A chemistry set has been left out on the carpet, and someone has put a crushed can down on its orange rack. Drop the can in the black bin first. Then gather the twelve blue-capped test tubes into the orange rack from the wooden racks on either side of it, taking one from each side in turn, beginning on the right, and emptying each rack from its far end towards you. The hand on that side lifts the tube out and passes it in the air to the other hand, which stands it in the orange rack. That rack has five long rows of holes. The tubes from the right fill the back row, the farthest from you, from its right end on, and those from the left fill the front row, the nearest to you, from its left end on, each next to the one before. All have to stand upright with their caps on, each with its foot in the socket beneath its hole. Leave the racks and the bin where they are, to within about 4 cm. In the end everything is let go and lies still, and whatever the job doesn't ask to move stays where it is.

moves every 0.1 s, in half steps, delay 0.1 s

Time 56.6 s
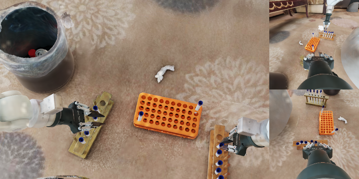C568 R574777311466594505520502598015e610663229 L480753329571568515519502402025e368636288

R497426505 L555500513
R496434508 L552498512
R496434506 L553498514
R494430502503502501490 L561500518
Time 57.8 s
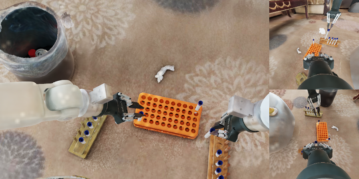C568 R559748316467594508527501596015e613659228 L513754337571568515519502402025e385653299

R469500534 L537500511
R466502549500504500490 L547502514
R451498561501506502490 L564496515
R471500539 L540496512
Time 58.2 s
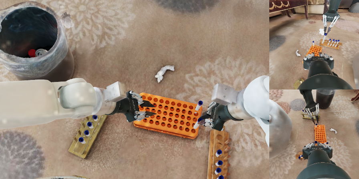C568 R552748323467594509529501596015e609662235 L520755339571568515518502402025e391657301

R476500535500504500490 L531498511
R477502537 L530502509
R468498538500504500490 L537498509
R479500530e476514523 L528498509500502500500
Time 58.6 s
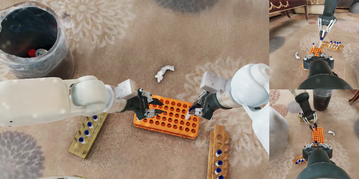C568 R545748332467594510532501595015e604664243 L528755341572568515518502402025e397660303

R483500525e479514518 L522498508
R485500518 L518498504
R488500515500504500490 L515500501
R490498514 L513498502
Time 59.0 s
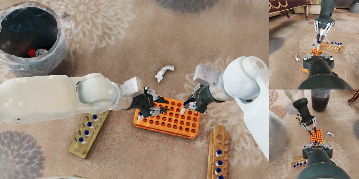C568 R542748336467594510533502594015e600666247 L532755342572568514518502402025e400661305

R491498516 L513498502
R492500515 L513498502
R490500514 L514498504
R493500511 L511498503
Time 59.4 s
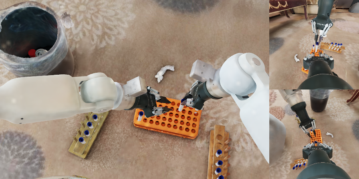C568 R540748338467594510534501594015e598667249 L533755342571569514518502402025e401662305

R496500508 L507498502
L504498501
L504498501
L504496501
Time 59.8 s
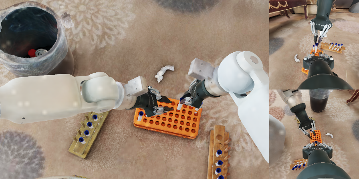C568 R539748339468594510534501594015e597667251 L534755342571569514518502402025e402662306

L504498499
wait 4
L509500501504500499500
L516500505507500496500
L525502506508500493500
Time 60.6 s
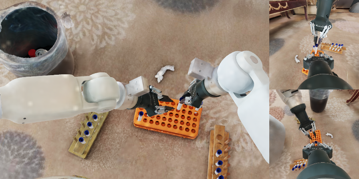C568 R539748340468594511534501594015e597667251 L536754343572567515518503402025e403663306

L525508511509498495500
L525510506
L524512503
L514510504501500502475
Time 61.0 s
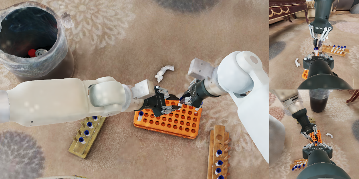C568 R539748340468594511534501594015e597667251 L541755344574564519519507402025e406665305

L503506503501500502475
L497502503500500500484
L498502501500500500489
R499500498500502500514 L498502501500500500489
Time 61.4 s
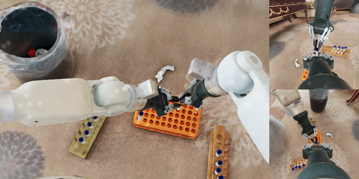C568 R539748340468594511534501594015e597667251 L543755345574564519519507402012e408666306

R499500498500502500511 L498502501500500500489
R501498497500500500509
hold
R511486494 L503506503
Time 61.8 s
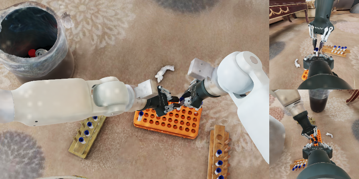C568 R539748339468594511535501594024e598667250 L543755345574564519519507402012e408666306

R517476488 L506510504
R539482478506508511500e528506440 L515520508499500503490
R552494468510516518500 L523526511
R547506470506514513500 L518518511
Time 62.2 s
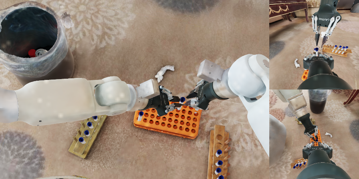C568 R542744338465593513536501593024e600667246 L544758346574565519519507402012e410667306

R535512473509514514500 L520528516496500501490
R540516474514518523500 L532540521494500502490
R543524471507516515500 L527528516
R540522474507516515500 L521530518499500503490
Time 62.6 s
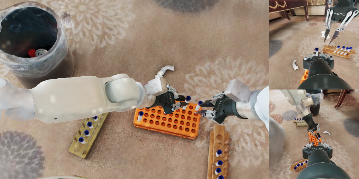C568 R553748331456586525548499588024e605669227 L550764349573566517518505402012e419670307

R535516480511516520500 L523536520497500503490
R545526470504516513500 L527530516
R535520478504512511500 L515524514
R527512485506510513500 L510518511499500503490
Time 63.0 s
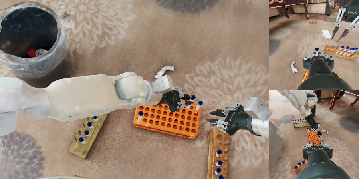C568 R559752328450579535557500582024e605670215 L554770352572567516518503402012e427672308

R532516483505512509500 L511514507
R525514485504510507500 L511510507e519510494
R517510488502506506500 L508510504e514510491
R516508491501506504500 L509506501
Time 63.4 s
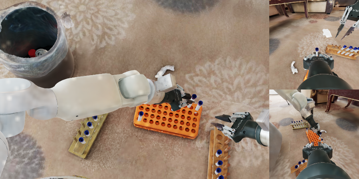C568 R564754325447574541562501579024e605670209 L555773354572568515518504402012e430673308

R515506493502506506500e492506484 L509504501
R514508491502504506500e491508484 L509504503497500499490
R512508492502506506500 L508504504
R510506492501504504500 L506502506
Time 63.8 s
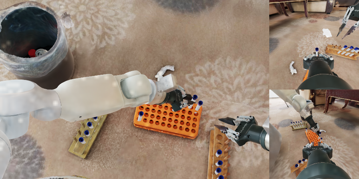C568 R566755324446572544564501577024e604671206 L556774354571568515518502402012e432673307

R505504496 L506498504
L506498500
L506496500
L506496500
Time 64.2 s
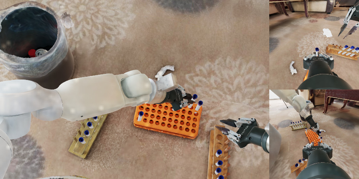C568 R567756323446571545565502576024e604671205 L556775354571568515518502402012e433674307

L504496501
L504496501
L504498499
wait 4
L503504501
L508508504
L505520503
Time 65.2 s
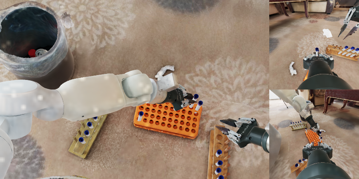C568 R567756323445571545565502576024e604671205 L558775354572568515518502402012e434674307

L499528503
L494536500
L492540496
L495526497
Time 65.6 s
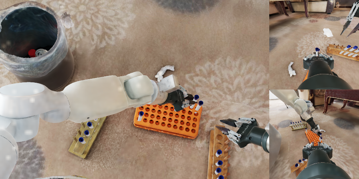C568 R567756323445571545565502576024e604671205 L559779355572567515518502402012e438675306

L493524498
L496522499
L497524497
L495518497
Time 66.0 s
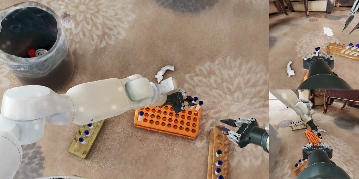C568 R567756323445571545565502576024e604671205 L558783355572568515518502402012e441676305

L495516497
L497518497
L498520494
L497520497
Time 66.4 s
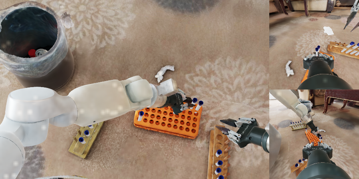C568 R567756323445571545565502576024e604671205 L558786355572568515518502402012e443677304

L495514497
L495508497
L497504499
L497504499
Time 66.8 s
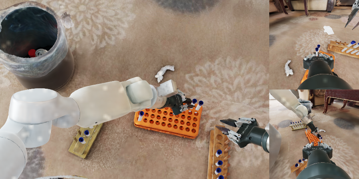C568 R567756323445571545565502576024e604671205 L558787355572568515519502402012e444677304

L497504499
L497502499
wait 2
L497502499500500500514
L497502499500500500514
L497500499500500500512
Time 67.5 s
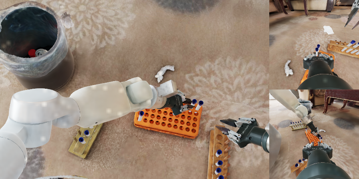C568 R567756323445571545565502576024e604671205 L558788355572568515518502402017e444677304

hold
L489488499
L478476497
L453452492501504502500
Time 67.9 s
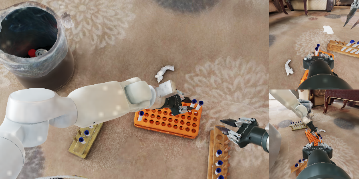C568 R567756323445571545565502576024e604671205 L556787354572568515518502402024e440677304

L441430486500508506500
L432418487501514510500
L434414480501518510500
L435436482501518510500
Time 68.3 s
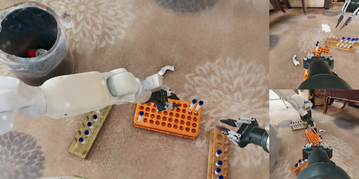C568 R567756323445571545565502576024e604671205 L541775353567573511512503401024e423670309

L437458487501514510500
L437470487501512510500
L462480494499508504500e468484498
L461488496499508504500e473488496
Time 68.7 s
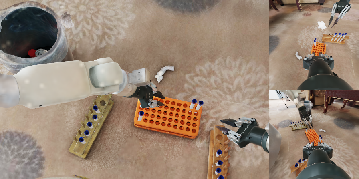C568 R567756323445571545565502576024e604671205 L528768350562578505502505400024e410661311

L448492494500510506500
L424494500501510510500
L456494500502506506500
L459494497502506506500
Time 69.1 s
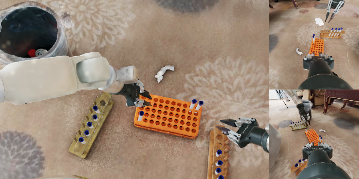C568 R567756323445571545565502576024e604671205 L517767350558581502496505400024e404657311

L445494493501510508500
L425494502501512510500
L458494501499508504500
L460496499499506504500
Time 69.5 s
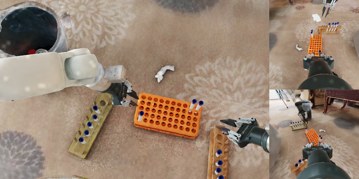C568 R567756323445571545565502576024e604671205 L506767349554584498489505401024e399652311

L444496496501510508500
L422496501501510510500
L458494499502506506500e477492489
L457498497502506506500e479494488
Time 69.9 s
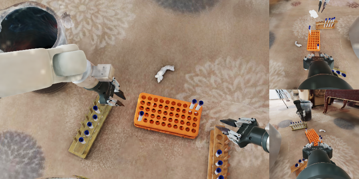C568 R567756323445571545565502576024e604671205 L494766349548587496483504401024e394648310

L447498492500510506500
L424498500501510510500
L456498502500506506500
L466500499499506504500
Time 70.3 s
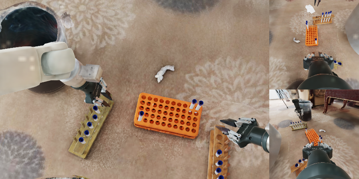C568 R567756323445571545565502576024e604671205 L483767348543590494477504403024e389645308

L461506498499508504500
L454508501500506506500
L463506502502504506500
L473502501
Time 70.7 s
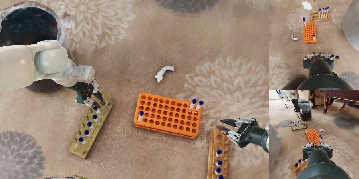C568 R567756323445571545565502576024e604671205 L475768347539591491473503404024e388644307

L479502501501504502500
L485502499
L487502500499502503500
L484502501
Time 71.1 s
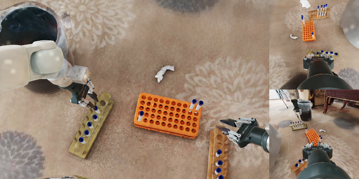C568 R567756323445571545565502576024e604671205 L471769347538592491471503404024e386643307

L484504503501502502500e496506493
L484504501e495506491
L492502501
L497498503
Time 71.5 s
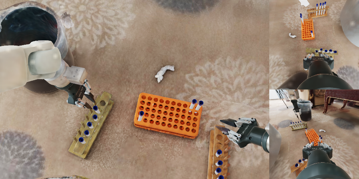C568 R567756323445571545565502576024e604671205 L468770346536593490469502405024e386643306

L499498504
hold
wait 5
L505508496
L509516495
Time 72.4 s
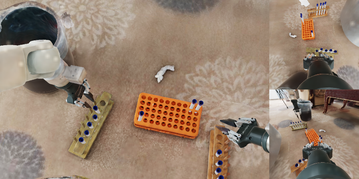C568 R567756323445571545565502576024e604671205 L468770347537593491470502405024e386643306

L515526493
L515528493
L510528492
L508526493
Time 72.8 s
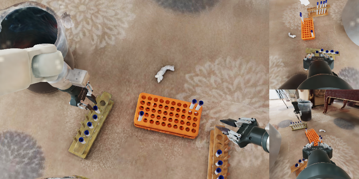C568 R567756323445571545565502576024e604671205 L470774346537593491470503405024e388646306

L507516496501502502475
L505508496501502502475
L503502497500500500484
L503502497500500500486
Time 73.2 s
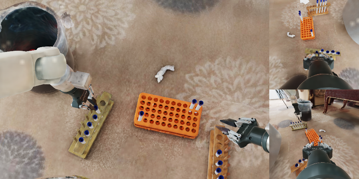C568 R567756323445571545565502576024e604671205 L470776346536593491469503405014e389647307

L503488497498500501486
L503472495498500501486
L504444499
L503428501
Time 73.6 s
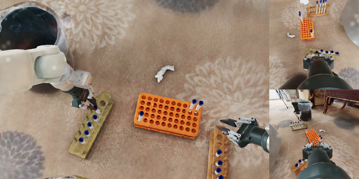C568 R567756323445571545565502576024e604671205 L470774346536593490469502405014e388646307

L507438502
R494500500 L509438501
R488500502 L508432497
R484500503 L508434504e478482484
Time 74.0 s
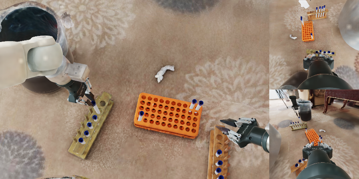C568 R567756323446571545565502576024e604671205 L470761345535593490470501405014e383640305

R469500508 L529446492e489496491
R458500512 L547454478
R452498514 L557454475501500497490
R450498515 L568470482
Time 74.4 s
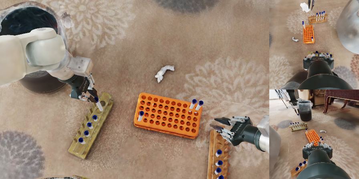C568 R563756325446571545565502576024e602673206 L473752344535593490470501405014e381638304

R446498516 L575488485
R441496518 L583496485499500498490
R441496518 L580496494
R441496518 L580496501
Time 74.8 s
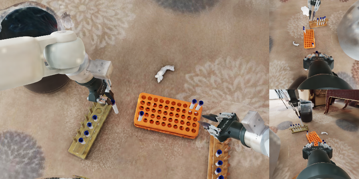C568 R553756327446571545565502576024e599676208 L487748341536593491471502404014e386641308

R441498518 L578496506
R461498511 L548496505499498498490
R463496510 L548498505
R456498515 L559500508
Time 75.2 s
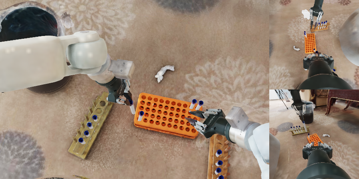C568 R544756330445571545565502576024e596679211 L501748340536593491471502404014e395645313

R439496518 L581496502502498499490
R460496511 L551496506
R472496510 L541498503
R476498510 L542500507
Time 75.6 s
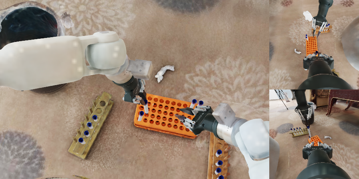C568 R535756333446571545565502576024e592681214 L512748341536593492473502404014e405649317

R469498508 L549496503e540496520
R475498506 L537496504e532492519
R479498507 L527500506
R483496506 L523502501
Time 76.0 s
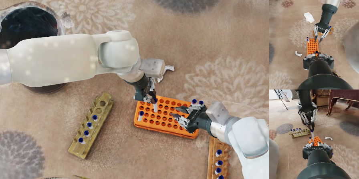C568 R531756334446571545565502576024e591683215 L520748342536593492473503404014e411649320

R487498504 L519500500
R489498504 L515500501
R487498504 L517500501e517484513
R489498504 L517500501e518482515
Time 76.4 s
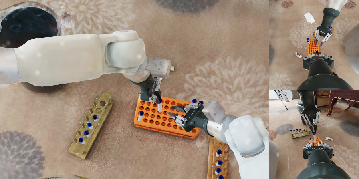C568 R529756335445571545565502576024e590683216 L523748342536593492473503404014e414649320

R489498504 L516498503500500500490
R492498503 L511500501
R494498502 L504500501
R496498501 Le504490505
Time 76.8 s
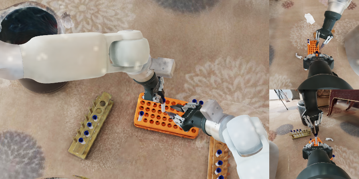C568 R528756335445571545565502576024e589684217 L526748342537593492473502404014e417647322

R496498501 Le504490505
R496498501
hold
hold
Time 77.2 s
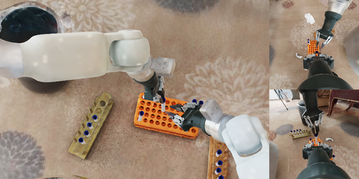C568 R528756335445571545565502576024e589684217 L526748343537593492473502404014e417646323

hold
hold
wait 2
R497504505501500497500
R492506509502500493500
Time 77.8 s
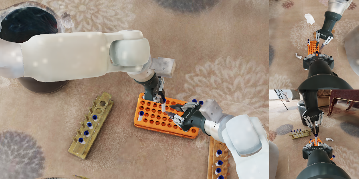C568 R528756335446571545565502576024e589684217 L526748342537593492473502404014e417646323

R486510515501500491500
R481510519503498491500
R481510519 Le506478511
R484512514 Le507472515
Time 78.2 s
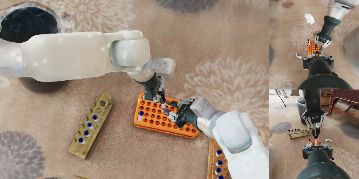C568 R525757339450573546564496576024e587685220 L526748342537593492474502404014e417646323

R492508509498502501475 L497500503
R499504504498502501475
R503504501500500500484
R500502500500500500488 Le508472512
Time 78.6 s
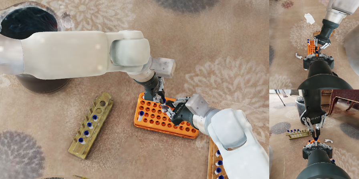C568 R523758341450573546565496576012e585686222 L526748342536593492473502404014e418643325

R499502498500500500488 L500498500500500500514e509468516
R501502497498500501488 L500498500501500502512
L502498499500500500510
hold
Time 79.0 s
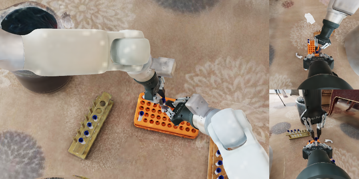C568 R523758340450573546565496576012e585686222 L526748343536593492474502404024e419639326

R498504501 L487486500e492462509
R496508499 L470476499e478450509
R487516500501500502490 L446484497501490491500
R482522497 L434500480499482484500
